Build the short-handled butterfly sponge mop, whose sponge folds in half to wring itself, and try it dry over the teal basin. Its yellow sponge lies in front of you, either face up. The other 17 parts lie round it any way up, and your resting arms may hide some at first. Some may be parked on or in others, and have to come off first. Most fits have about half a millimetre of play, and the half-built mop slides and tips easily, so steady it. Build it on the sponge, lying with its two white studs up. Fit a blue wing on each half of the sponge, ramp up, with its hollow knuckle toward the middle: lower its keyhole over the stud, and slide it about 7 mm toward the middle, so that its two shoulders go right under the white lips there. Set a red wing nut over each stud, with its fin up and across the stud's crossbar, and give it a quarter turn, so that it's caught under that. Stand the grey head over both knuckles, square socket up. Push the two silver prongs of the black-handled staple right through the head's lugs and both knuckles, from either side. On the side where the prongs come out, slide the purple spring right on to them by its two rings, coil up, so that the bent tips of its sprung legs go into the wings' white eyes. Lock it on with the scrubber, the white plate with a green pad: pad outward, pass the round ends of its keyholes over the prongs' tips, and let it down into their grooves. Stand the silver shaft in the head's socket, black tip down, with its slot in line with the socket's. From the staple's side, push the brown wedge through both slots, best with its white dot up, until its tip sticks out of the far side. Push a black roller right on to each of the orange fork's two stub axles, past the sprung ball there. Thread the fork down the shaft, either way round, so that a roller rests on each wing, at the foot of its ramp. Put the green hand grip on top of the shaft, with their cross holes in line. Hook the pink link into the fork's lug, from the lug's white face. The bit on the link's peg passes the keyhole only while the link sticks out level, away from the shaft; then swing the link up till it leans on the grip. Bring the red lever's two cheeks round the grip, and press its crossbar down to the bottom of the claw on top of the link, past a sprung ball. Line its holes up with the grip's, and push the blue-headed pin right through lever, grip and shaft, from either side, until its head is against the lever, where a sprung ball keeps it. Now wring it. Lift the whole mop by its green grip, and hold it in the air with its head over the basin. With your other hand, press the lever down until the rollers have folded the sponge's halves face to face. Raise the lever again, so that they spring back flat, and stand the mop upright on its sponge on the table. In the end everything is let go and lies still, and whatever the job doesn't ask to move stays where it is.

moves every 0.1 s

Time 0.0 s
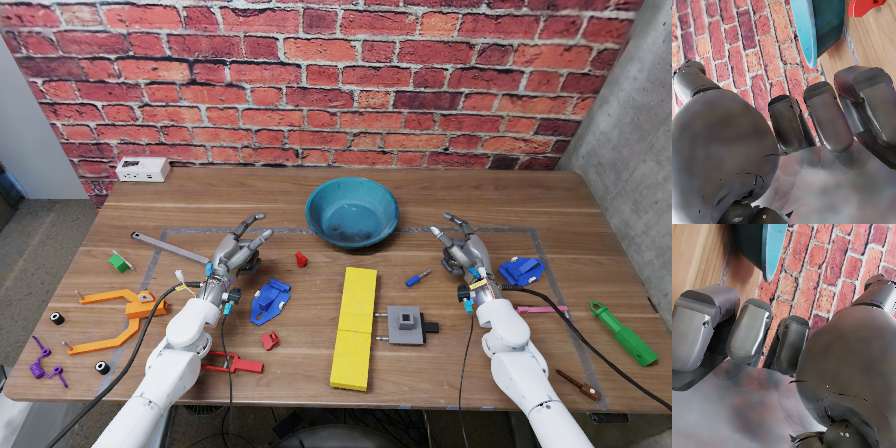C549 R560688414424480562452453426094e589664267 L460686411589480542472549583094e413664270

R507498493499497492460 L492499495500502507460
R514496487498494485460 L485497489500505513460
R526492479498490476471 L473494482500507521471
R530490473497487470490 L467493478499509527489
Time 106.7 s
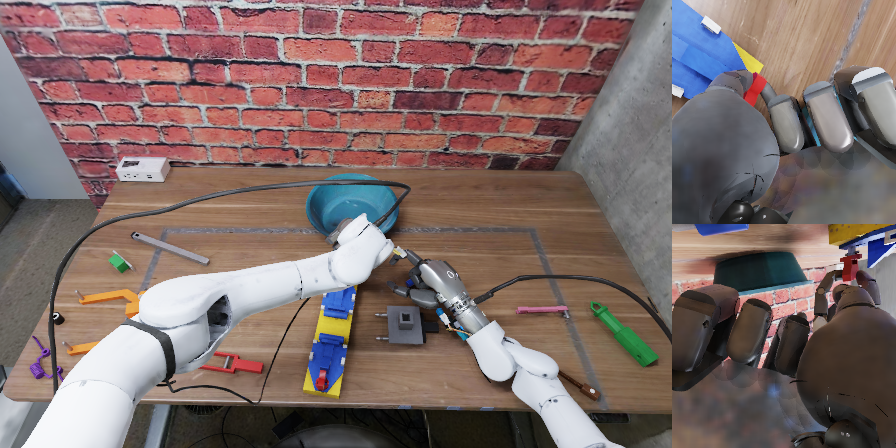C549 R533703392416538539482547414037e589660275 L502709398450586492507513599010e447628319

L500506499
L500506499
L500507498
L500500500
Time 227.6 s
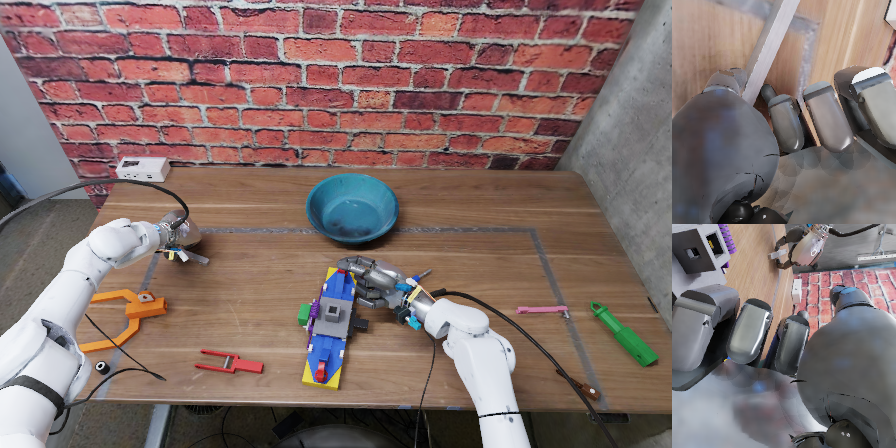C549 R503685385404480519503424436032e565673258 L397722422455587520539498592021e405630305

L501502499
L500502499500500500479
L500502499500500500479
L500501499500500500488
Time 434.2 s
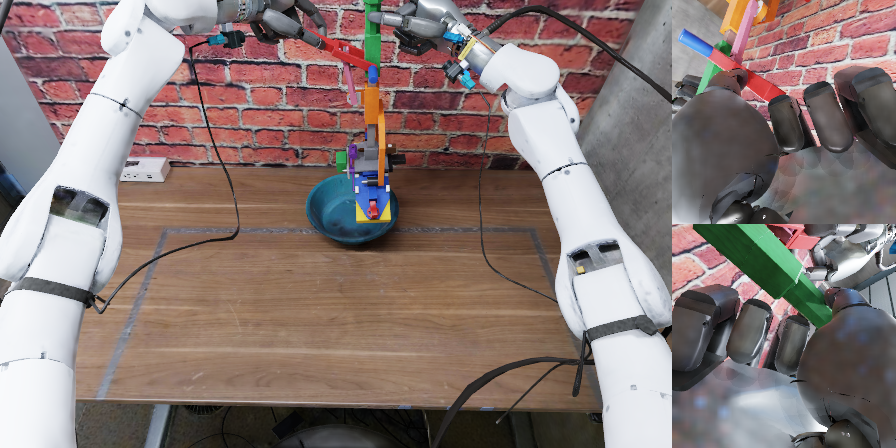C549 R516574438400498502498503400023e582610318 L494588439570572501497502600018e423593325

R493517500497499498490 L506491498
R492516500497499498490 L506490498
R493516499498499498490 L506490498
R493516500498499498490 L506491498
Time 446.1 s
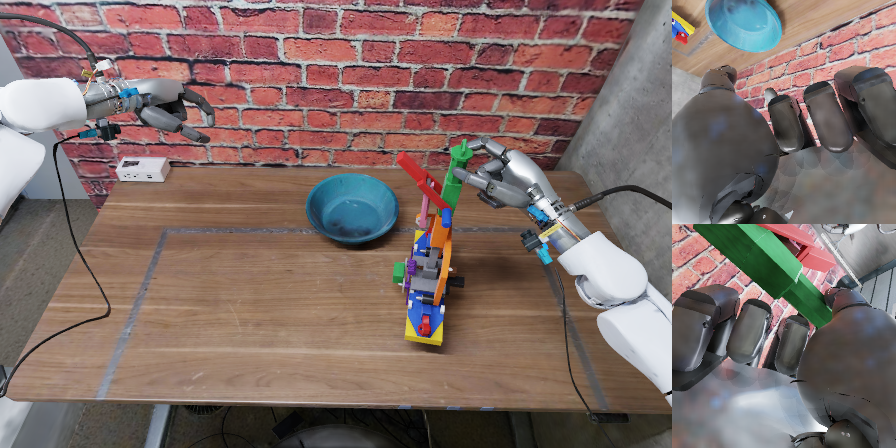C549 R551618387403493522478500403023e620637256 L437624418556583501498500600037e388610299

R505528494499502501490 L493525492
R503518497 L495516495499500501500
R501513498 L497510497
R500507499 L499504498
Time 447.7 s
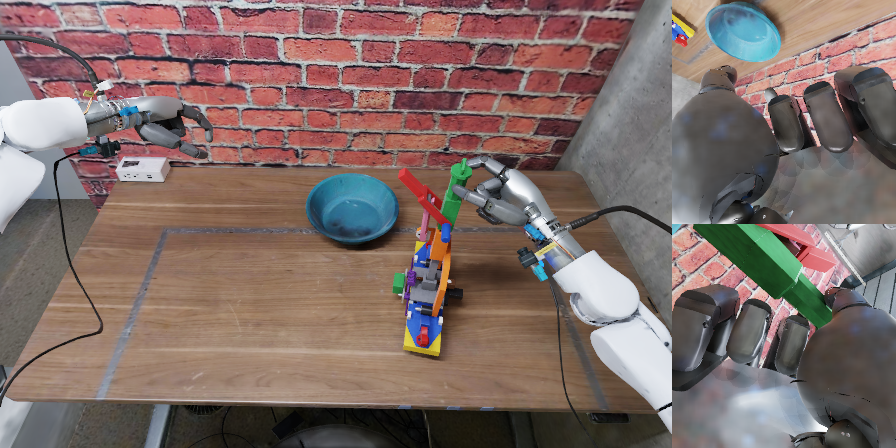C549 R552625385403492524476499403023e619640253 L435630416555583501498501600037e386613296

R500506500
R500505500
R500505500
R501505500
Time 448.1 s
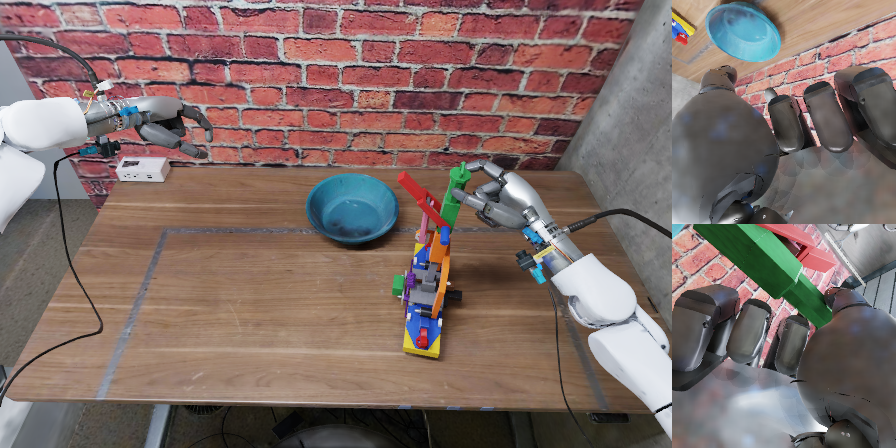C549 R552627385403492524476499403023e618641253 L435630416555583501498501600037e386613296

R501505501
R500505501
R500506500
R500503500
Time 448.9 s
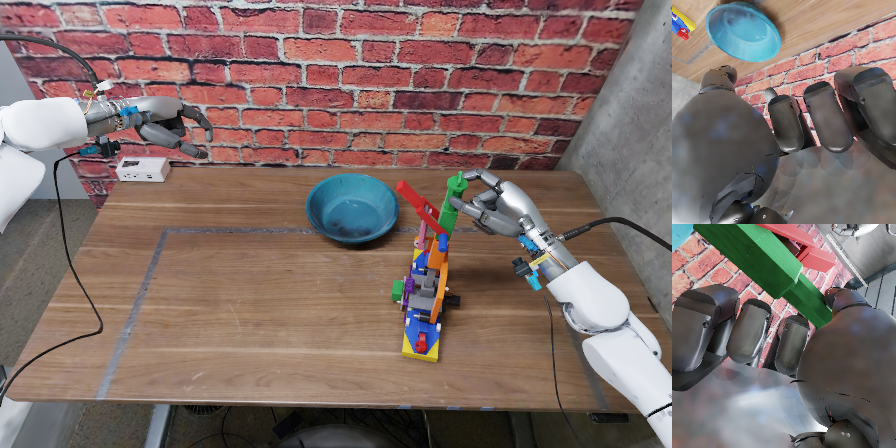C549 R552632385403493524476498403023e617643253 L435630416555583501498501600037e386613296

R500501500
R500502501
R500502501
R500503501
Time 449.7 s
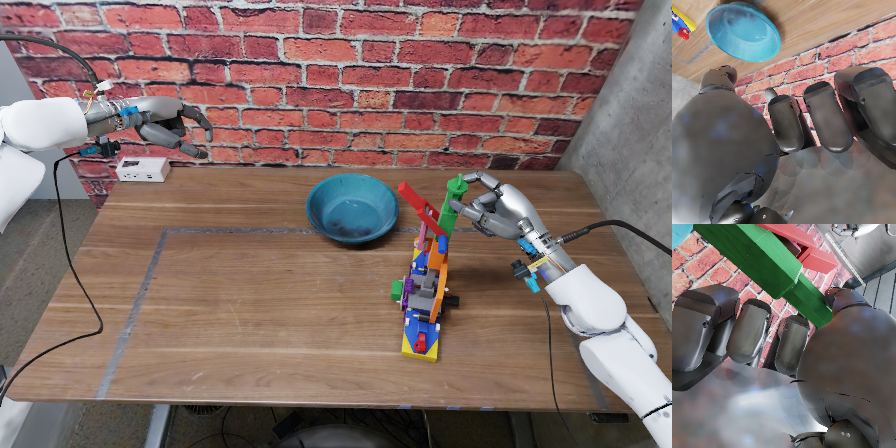C549 R553633385403492524476500403023e616644253 L435630416555583501498501600037e386613296

R500508501
R499509501
R499510501
R499510501
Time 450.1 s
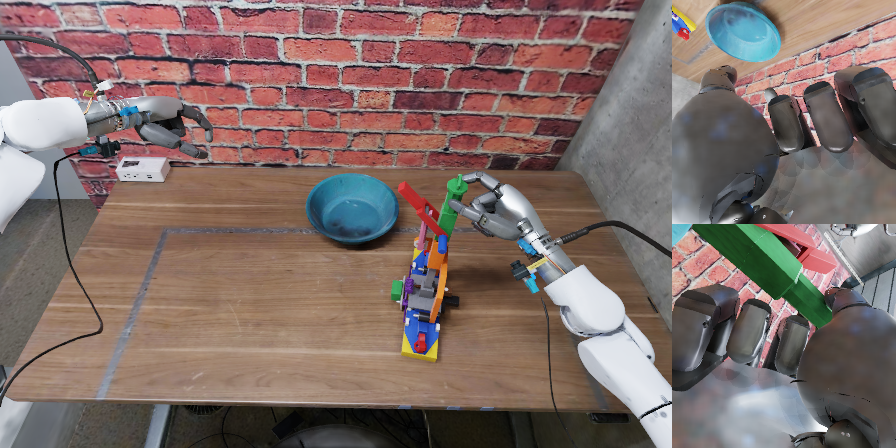C549 R553633385403491524476501403023e615645253 L435630416555583501498501600037e386613296

R500509501
R500509501
R500509501
R500509501
R500509501
R500509501
R500508501
R500500500500500500490
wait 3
R500501500500500500532
R500501500500500500532
R500501500500500500525
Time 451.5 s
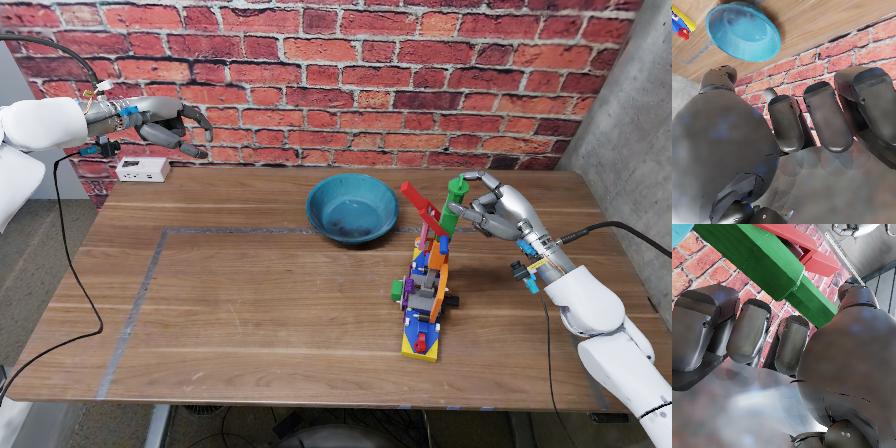C549 R553634385403491524476500403048e615645253 L435630416555583501498501600037e386613296

R499499500500500500505
hold
hold
R499498499
R502498498
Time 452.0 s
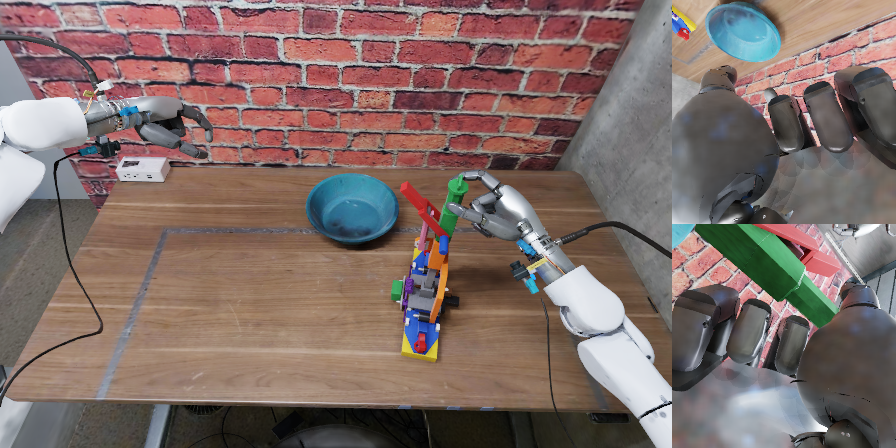C549 R553634385403492524476500403050e615645253 L435630416555583501498501600037e386613296

R506499498
R513499497
R519500497
R525501496
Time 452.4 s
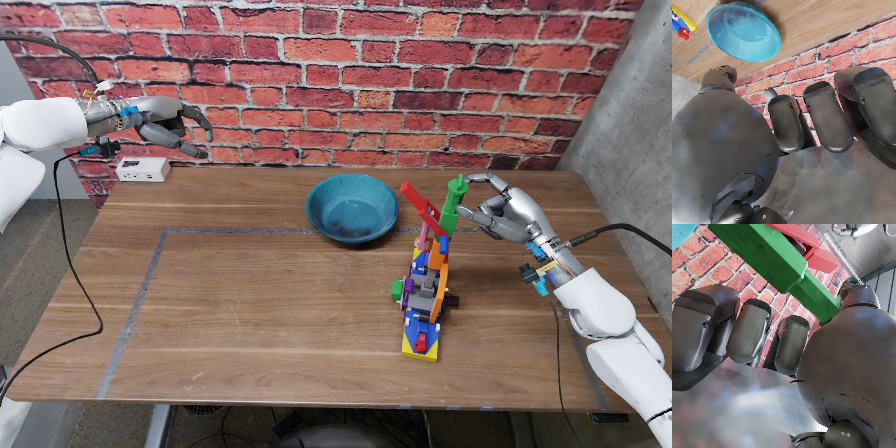C549 R556634384403491523477500403050e616644252 L435630416555583501498501600037e386613296

R529502495
R535503496
R538504497
R530502499
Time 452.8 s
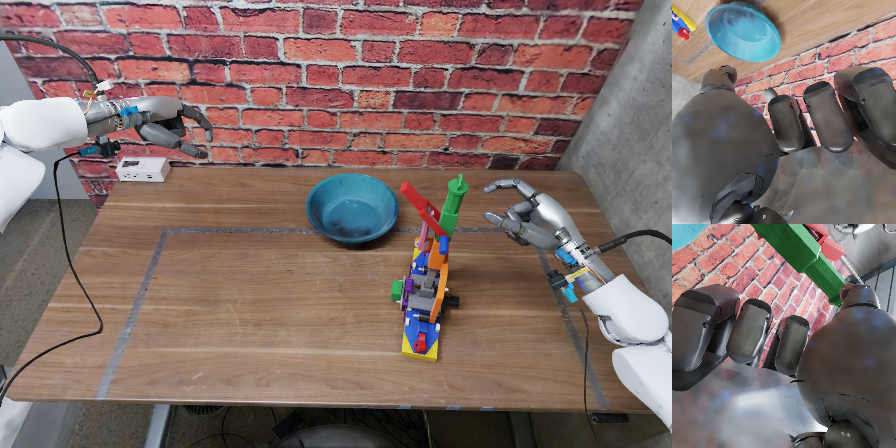C549 R570636382403491523477500403050e617642250 L435630416555583501498501600037e386613296

R529502501
R529503502
R530502505
R518499504
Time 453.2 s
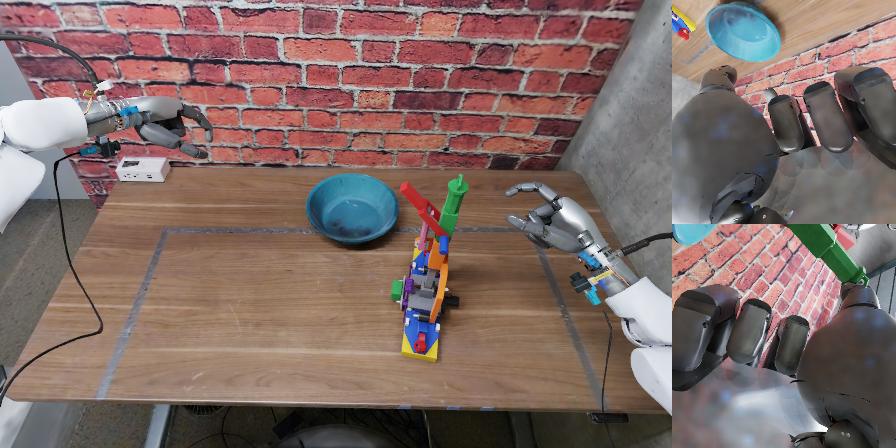C549 R580638382403492524476500403050e617642252 L435630416555583501498501600037e386613296

R514499504
R513500503
R514500504
R511500503
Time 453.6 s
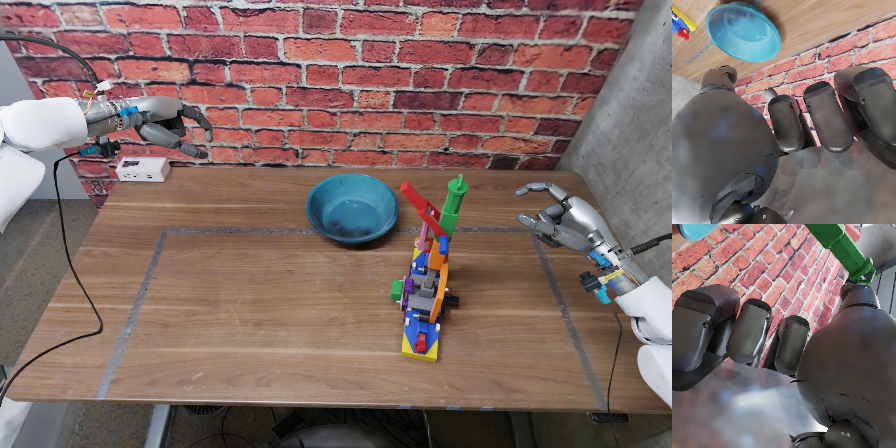C549 R585639383403492524476500403050e617643254 L435630416555583501498501600037e386613296

R509499503
R507499502
R507499502
R508500502
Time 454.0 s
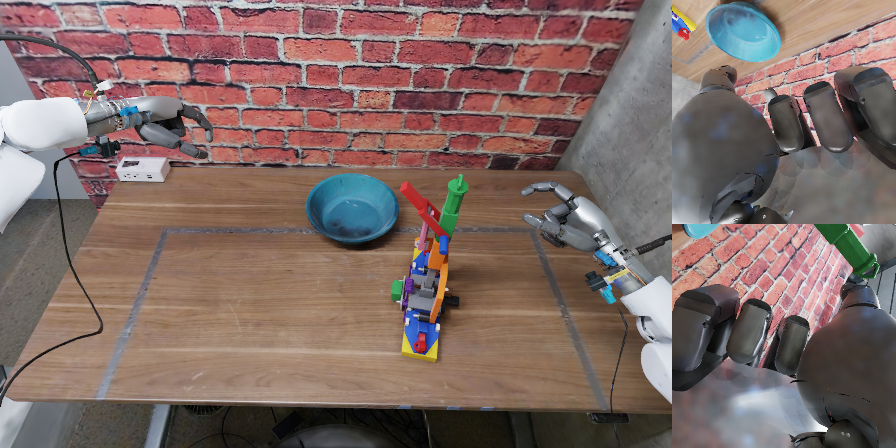C549 R588639383403492524476500403050e616643255 L435630416555583501498501600037e386613296

R508500503
R505498502
R502497501
R500497500
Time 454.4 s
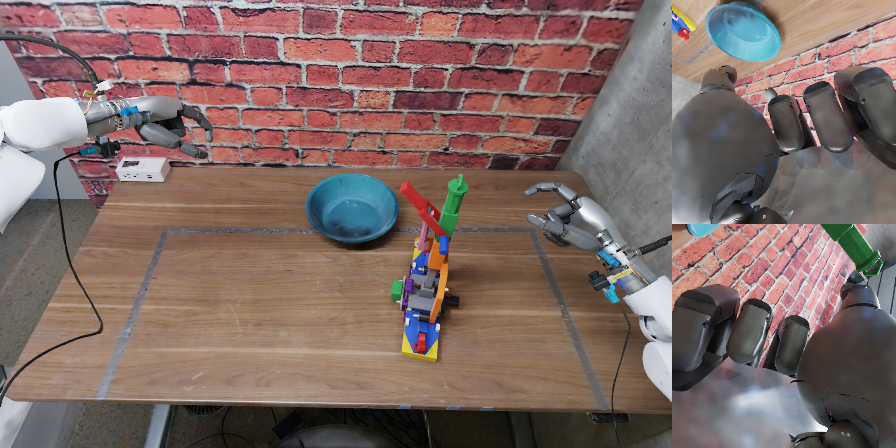C549 R589639384403492524476500403050e616643256 L435630416555583501498501600037e386613296

R500498500
R500498500
R500498500
R500498500
R500498500
R500498500
R500498501
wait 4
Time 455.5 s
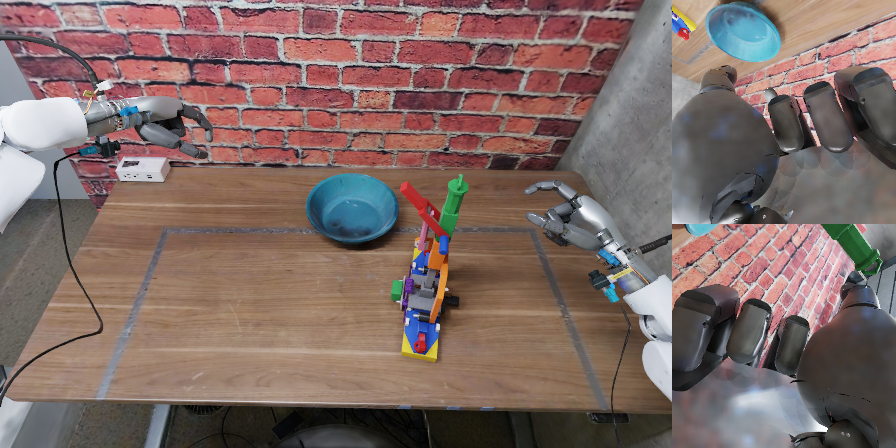C549 R589639384403492524476500403050e616643257 L435630416555583501498501600037e386613296

hold
hold
hold
hold
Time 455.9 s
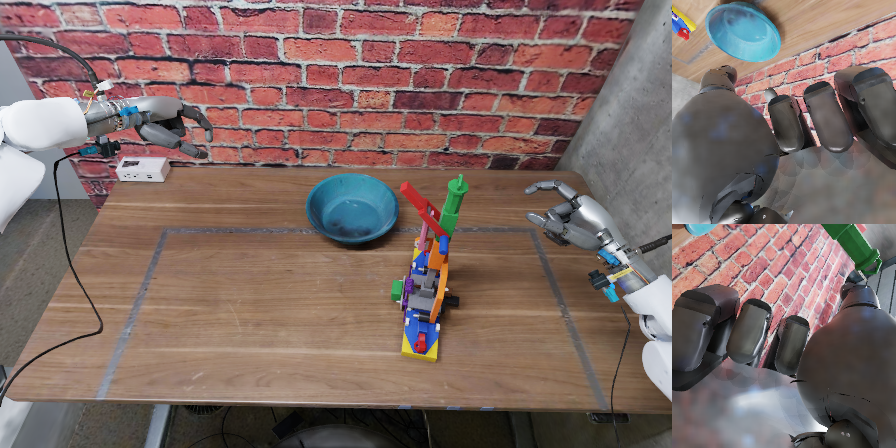C549 R589639384403491524476500403050e616643257 L435630416555583501498501600037e386613296

hold
hold
hold
hold
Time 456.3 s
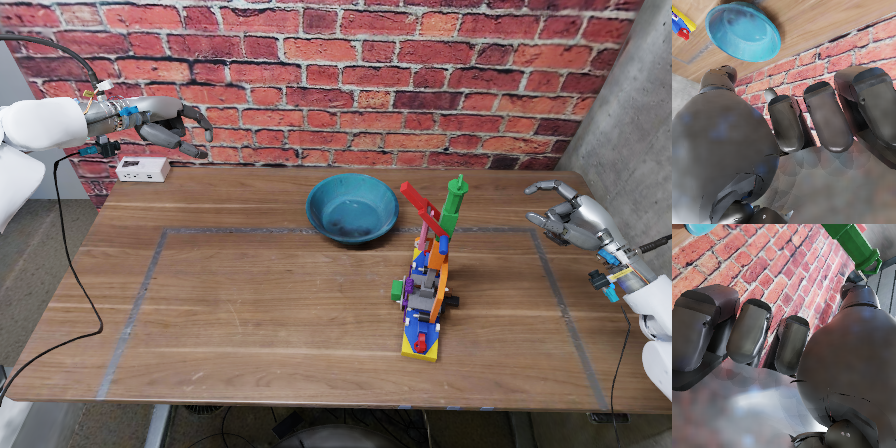C549 R589639384403491524476500403050e616643257 L435630416555583501498501600037e386613296

done
